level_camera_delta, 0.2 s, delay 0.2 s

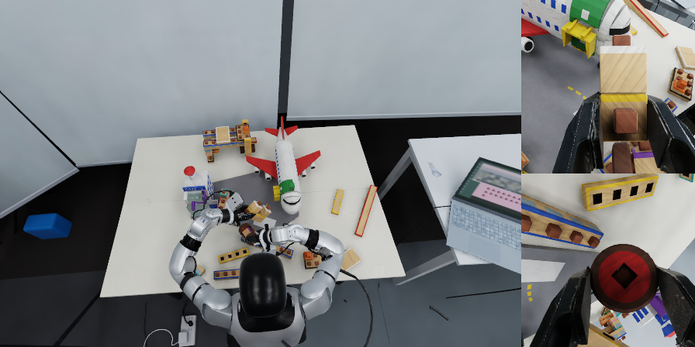R -54 1017 329, -58 80 19, -80 -51 -31, 52. L -58 958 418, 81 48 35, 49 -20 -85, 31. Camera 1153, -2 85 52, 100 2 0

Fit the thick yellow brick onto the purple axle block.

R481500517524496482488 L500500500500500500488
